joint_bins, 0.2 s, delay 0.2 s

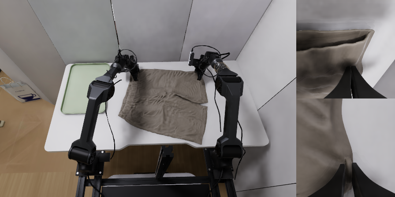R joints -1 142 -113 6 45 -84, 557 -300 20, 33 9 -94, 93 -21 31, 8. L joints -17 151 -126 -18 44 -102, 567 83 21, 36 -34 -87, 93 15 33, 0. Camera -186 42 933, 51 -2 -86, -3 -100 0

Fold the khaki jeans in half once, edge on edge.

128 128 128 128 128 128 0 128 126 131 127 126 129 0
